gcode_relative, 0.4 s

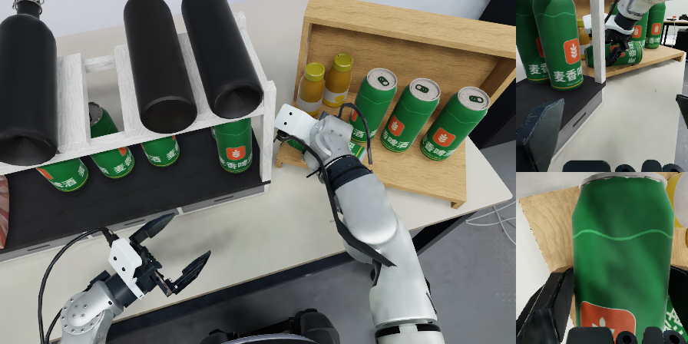R 467 -173 76, 54 -7 -84, 66 -59 47, 66. L 271 89 147, 58 -82 -5, -82 -58 2, 85. Camera 64 9 681, 49 -8 -87, -16 -99 0

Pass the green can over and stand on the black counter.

T1 G91 G1 X1.1 Y1.4 Z25.3 A1.1 B-2.8 C0.6 S52.2
T2 G91 G1 X0.0 Y0.0 Z0.0 A0.0 B0.0 C0.0 S86.0
